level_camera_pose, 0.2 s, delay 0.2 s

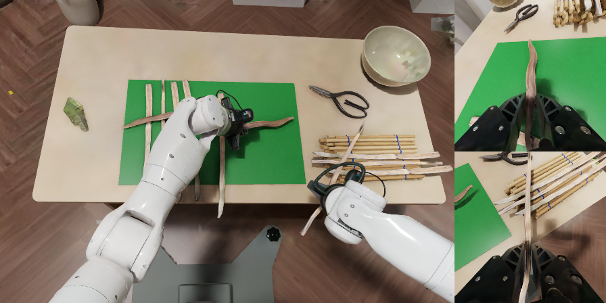R 338 808 195, 22 91 35, 85 0 -52, 10. L 120 854 409, 53 79 30, 22 21 -95, 15. Camera 890, 8 93 36, 100 -8 0
R584702299522591535585500448010 L530713352553579530522521405015

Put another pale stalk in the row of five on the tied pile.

R596701316535590525558500418000 L530713352553579530522521405000
